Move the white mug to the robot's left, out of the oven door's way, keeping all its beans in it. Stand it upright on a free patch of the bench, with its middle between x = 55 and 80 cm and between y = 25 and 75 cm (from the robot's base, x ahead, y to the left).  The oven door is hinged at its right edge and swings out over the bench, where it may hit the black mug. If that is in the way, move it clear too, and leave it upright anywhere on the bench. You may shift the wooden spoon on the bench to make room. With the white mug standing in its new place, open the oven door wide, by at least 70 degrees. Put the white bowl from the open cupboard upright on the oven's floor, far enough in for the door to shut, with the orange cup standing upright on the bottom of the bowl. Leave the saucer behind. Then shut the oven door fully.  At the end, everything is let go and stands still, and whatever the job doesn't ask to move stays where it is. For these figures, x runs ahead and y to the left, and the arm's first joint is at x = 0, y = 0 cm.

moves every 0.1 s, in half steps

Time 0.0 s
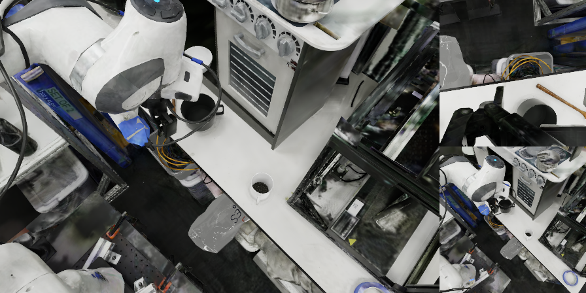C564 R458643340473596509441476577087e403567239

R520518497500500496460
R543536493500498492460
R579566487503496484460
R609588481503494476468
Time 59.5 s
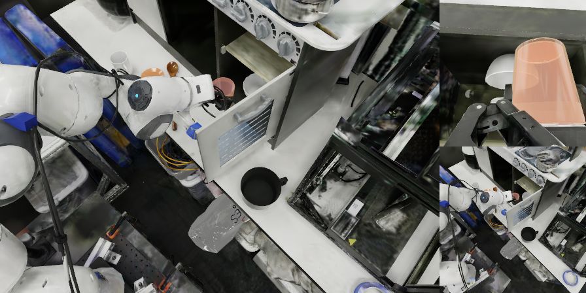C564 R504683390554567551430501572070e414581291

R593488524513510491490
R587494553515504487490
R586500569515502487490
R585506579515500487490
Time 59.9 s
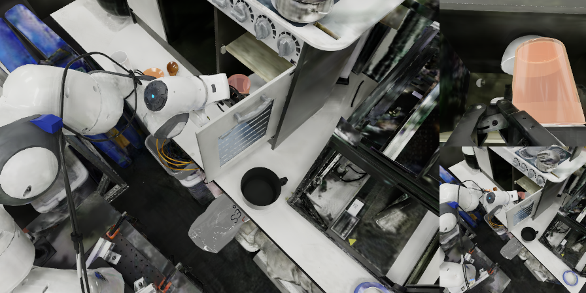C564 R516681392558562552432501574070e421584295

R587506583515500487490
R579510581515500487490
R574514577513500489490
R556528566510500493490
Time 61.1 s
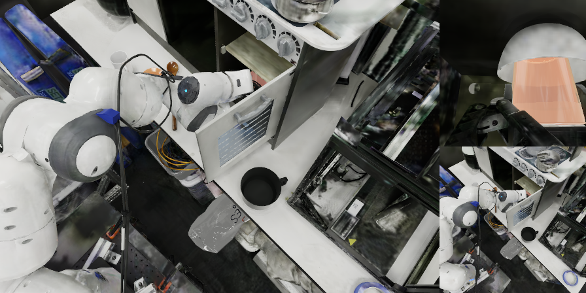C564 R533693407560561552433502574070e432601308

R509522521497498510490
R509522519495500510490
R509522517495500510490
R509518515498500506490
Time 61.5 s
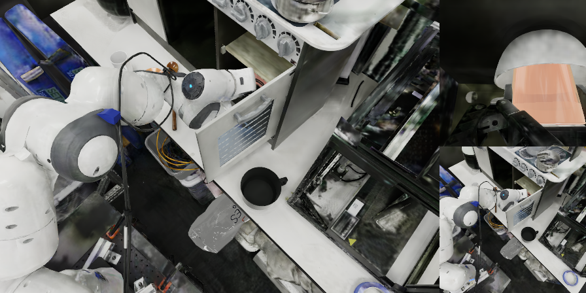C564 R533695407557565551433501574070e432602308

R509512515
R509510513
R509510513
R507508510
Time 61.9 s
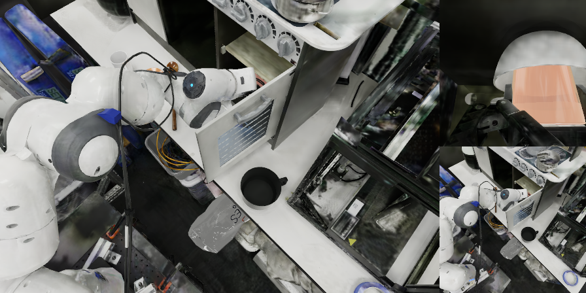C564 R533696408556565550433501574070e433602308

R507508510
R508506508
R508504506
R506502504
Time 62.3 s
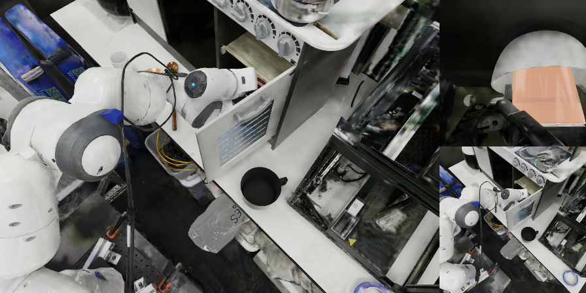C564 R534697409556565550433501574070e433604309

hold
hold
hold
hold
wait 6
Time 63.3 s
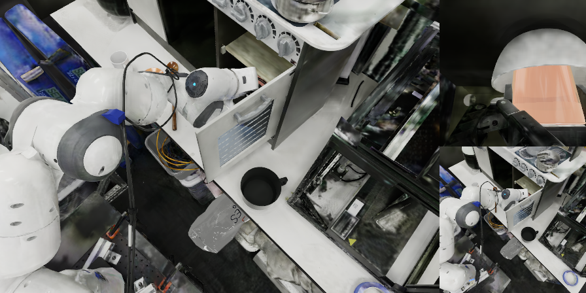C564 R534697409556565551433500574070e434604309

R496500498500500500514
R496498498500500500512
R496498498500500500512
R496500498500500500506
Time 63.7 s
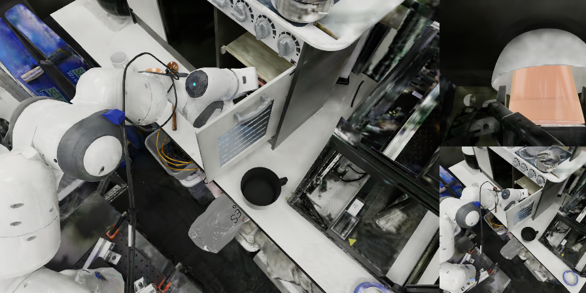C564 R534697409556565551433500574082e433604309

R479480483
R462462468
R437438450498494504500
R418420437494488504500
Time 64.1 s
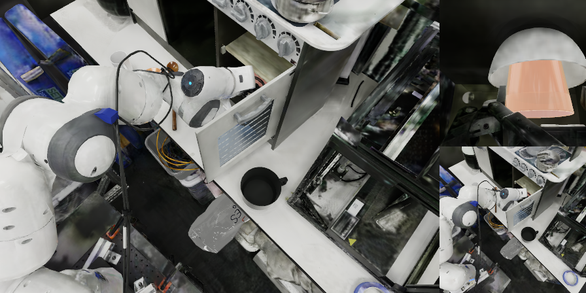C564 R530693408555566551432500573082e431599306

R388404431485472509500
R364398430475458517500
R346390431469446522500
R342378428466440524500
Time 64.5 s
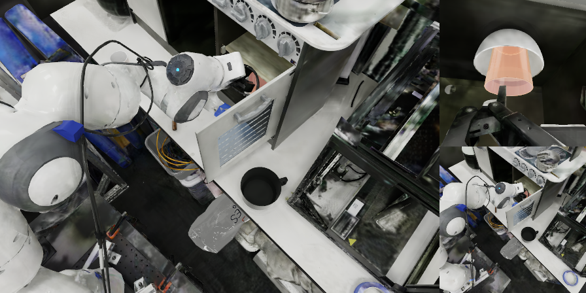C564 R513680403540575553419501559082e427583291

R356362423467446522460
R372354422467452518460
R397348422469464514460
R414346427471474512460
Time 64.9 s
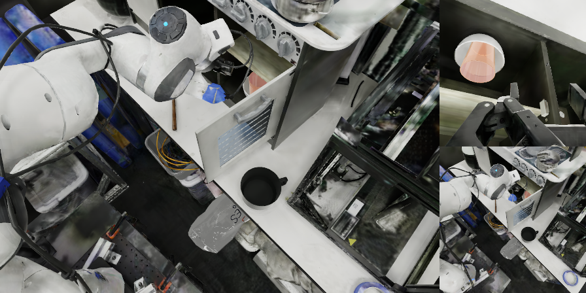C564 R495657394519587546408500539054e420571270

R434342432473482510460
R450338439475488509460
R466342432480490507460
R477348422482488507470
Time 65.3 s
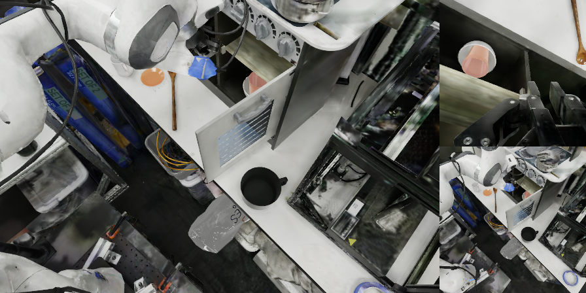C564 R486633383512593535405500532015e415568257

R498372398490484505480
R517390379496478502490
R537424358506472500500
R547448347514470501500
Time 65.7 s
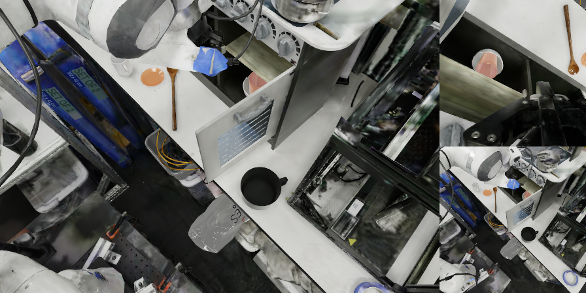C564 R490616364509594533403501523000e412567246

R548468341520466501500
R544480338524466501500
R538484340526464502500
R536482344526464502500
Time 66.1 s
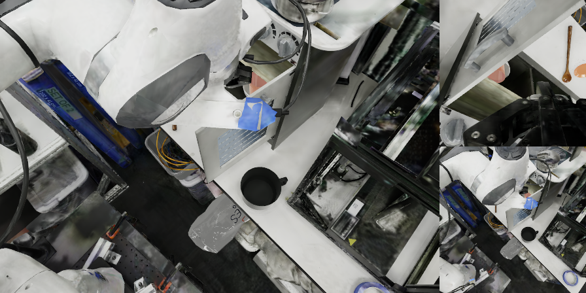C564 R501612338504591541400500508000e409568232

R531504358532464502500
R528526371536464502500
R511572421540470502500
R496604464542476503500
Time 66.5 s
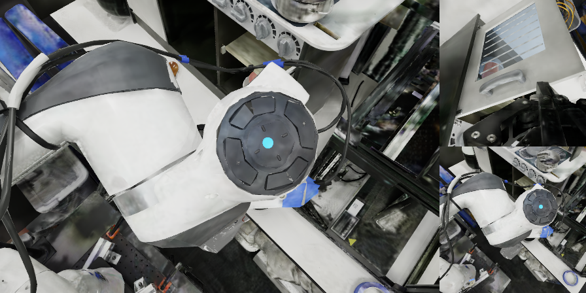C564 R506617317495585553400499493000e407570220

R484624507540484502500
R480632531538488500500
R475612545530494500500
R473588548524496497500
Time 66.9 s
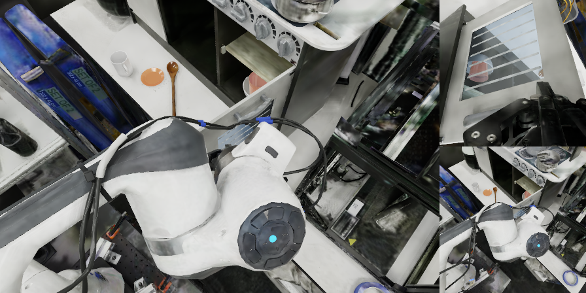C564 R503637318489577563401497486000e407572216

R482546539518500497500
R492514528514500497500
R501494516512502497500
R507486512512502495500
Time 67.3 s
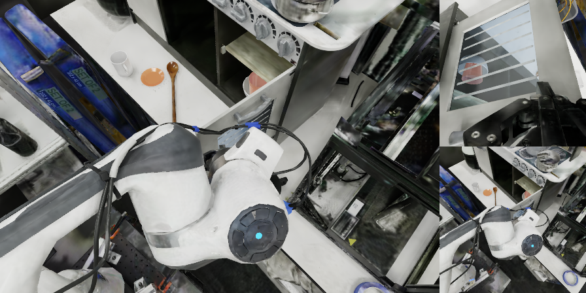C564 R501642321488576564401498485000e408572215

R507486510512502495500
R507490510512502497500
R506494508508502498500
R504496506
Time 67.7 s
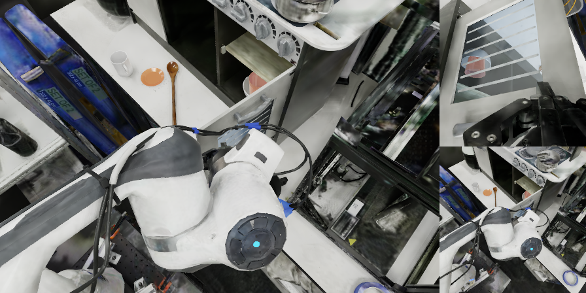C564 R502641321490573568401500486000e408573214

R502498504
hold
hold
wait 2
R485500523500504500500
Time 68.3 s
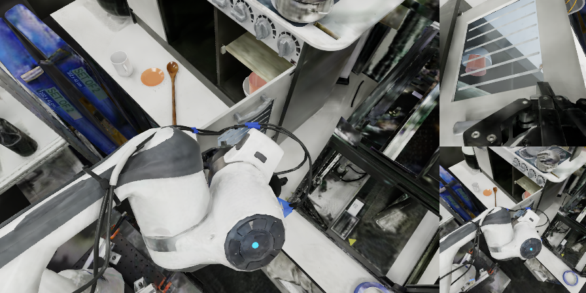C564 R502641322490572568401500486000e408573214

R467500546500506500500
R439500584500512500500
R417500611498518502500
R414502631498526502500
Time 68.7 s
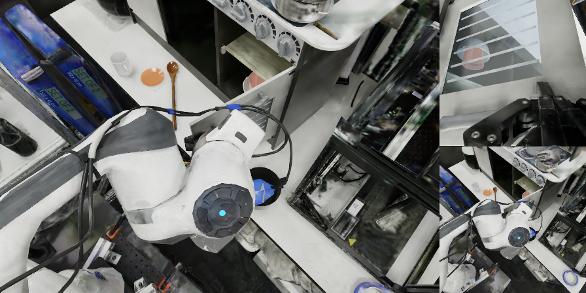C564 R494640334495571570400501491000e407572215

R417502641498530502500
R435504648498534502500
R455508654496536504500
R480514659494536504500
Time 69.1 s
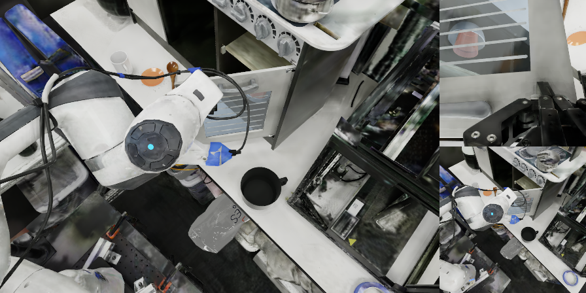C564 R483638356506570571400501507000e407570222

R500518668494536504500
R524516674494536504500
R539516679496536504500
R550518661494532504500
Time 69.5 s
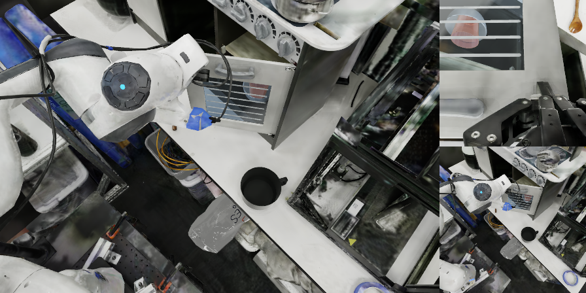C564 R482638378517570569403500524000e410567240

R560520642494528504500
R565520620494524502500
R568516606494522502500
R568516598496522502500
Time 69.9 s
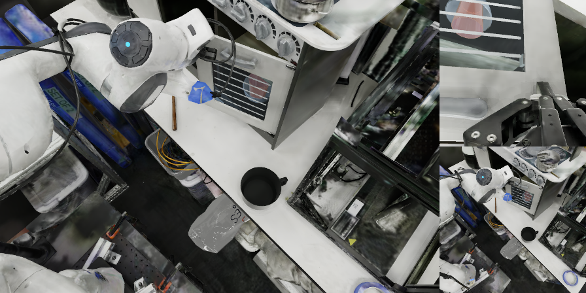C564 R489639394525571566406500535000e414568257

R568514596496520502500
R563516586496518502500
R558518576496516502500
R549520559496514502500
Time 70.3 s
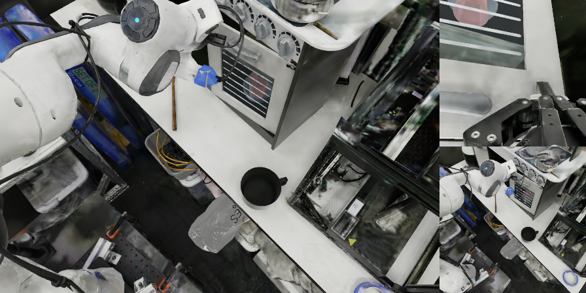C564 R496638404530571564409500542000e418570267

R543520547496512504500
R540520538496510504500
R538518534494508502500
R530520526494506502500
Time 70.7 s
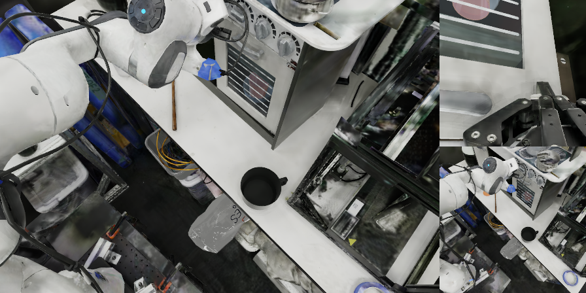C564 R499638409532570564411500546000e420572271

R525522518492506502500
R517522513492504504500
R513522509492504504500
R512522507492502504500
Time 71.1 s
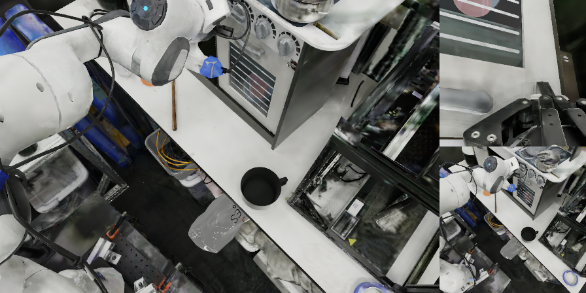C564 R501638410533570563411500546000e421573273

R510524505492502504500
R512520505494502502500
R510514505
R506508502
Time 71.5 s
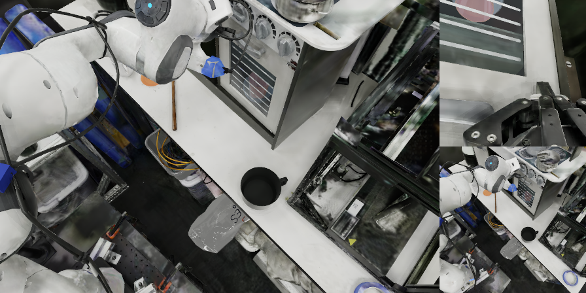C564 R502641410533572561412500547000e422573275

hold
hold
hold
hold
hold
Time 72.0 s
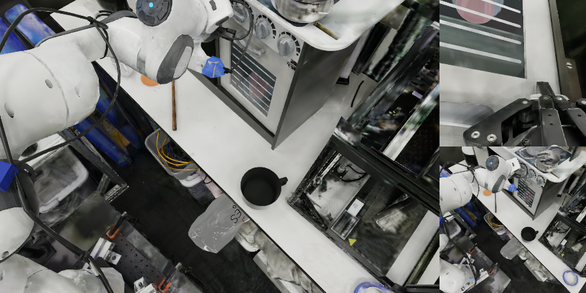C564 R502641411533573560412500547000e422573275

hold
hold
hold
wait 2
R475496482
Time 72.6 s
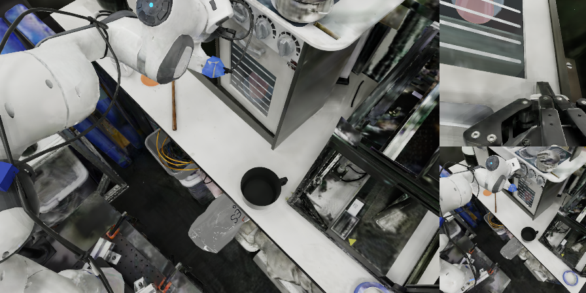C564 R502641411533573560412501547000e422573274

R452496465
R414496439500500500540
R381496413500500502540
R375498408502500504540
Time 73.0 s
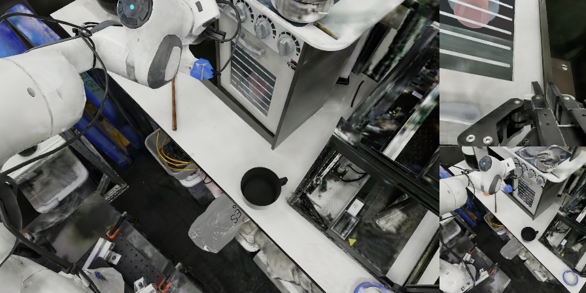C564 R494640406534572560412502548017e419571269

R383498409502500504540
R418502427502500504540
R449508447502500502540
R472510466502500502540
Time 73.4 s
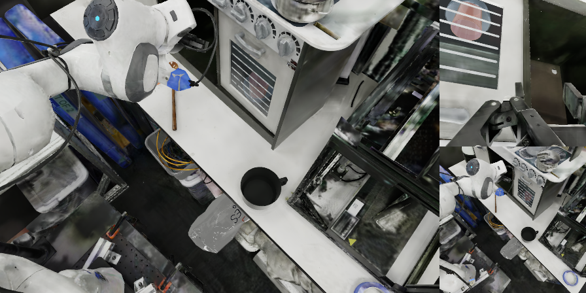C564 R484638398534573560412501548054e414568258

R481512479502500502538
R485512485502500502529
R487512485502500502520
R489508487502500502511
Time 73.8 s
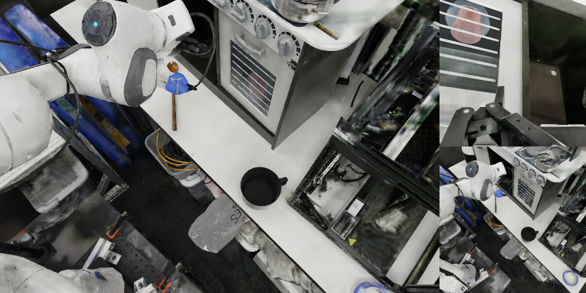C564 R482639397533572560412501548087e414568257

R491504489
R494500494
R498498496
hold
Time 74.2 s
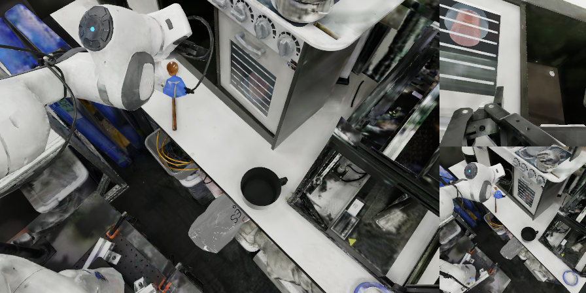C564 R481640396533572561412500548087e413567256

hold
R504500504
R502500504
R502500504
R502500504
R502500504
R502500504
R502500504
R502500504
R502500504
R502500504
R502500504
R502500504
R502502504
R502502504
hold
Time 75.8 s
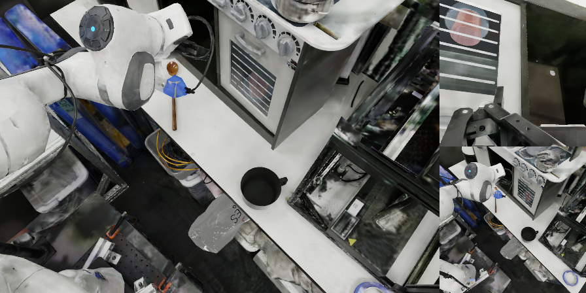C564 R481639396533572561412500548087e413567256

hold
hold
hold
hold
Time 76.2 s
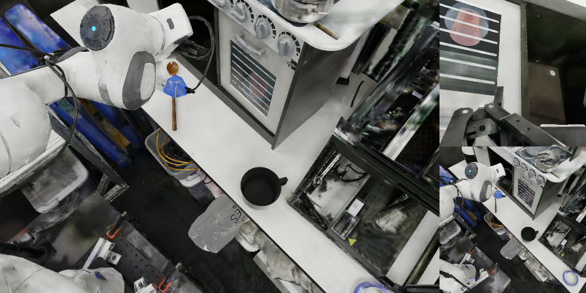C564 R482640396533572561412500548087e414567256

done
